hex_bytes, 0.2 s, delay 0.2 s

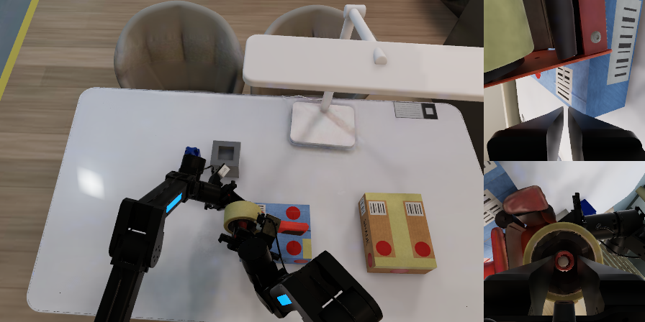R -5 924 319, -26 53 81, -80 -59 12, 23. L -4 1013 428, 86 50 -4, -50 86 1, 0. Camera 1104, -1 87 49, 100 1 0

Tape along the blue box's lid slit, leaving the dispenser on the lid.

8038048048017F37FCFF37FB804800800800800FFF
